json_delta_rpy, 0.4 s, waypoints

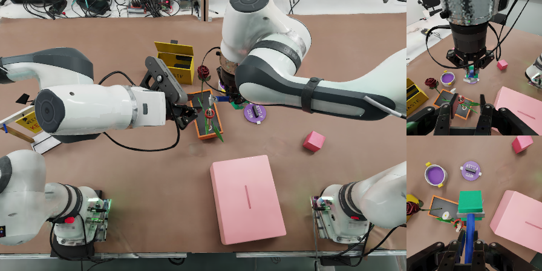R 295 -64 372, 0 0 -100, -84 -54 0, 16. L 221 48 465, 39 -62 -68, -84 -54 1, 38. Camera -77 22 1045, 34 0 -94, -1 -100 0

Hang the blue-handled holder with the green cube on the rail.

{"right": {"position": {"x": 0.3, "y": -0.2, "z": -0.1}, "grip": 0.00}, "left": {"position": {"x": 2.4, "y": -2.3, "z": -6.1}, "rotation": {"roll": 1.2, "pitch": 0.1, "yaw": 0.2}}}
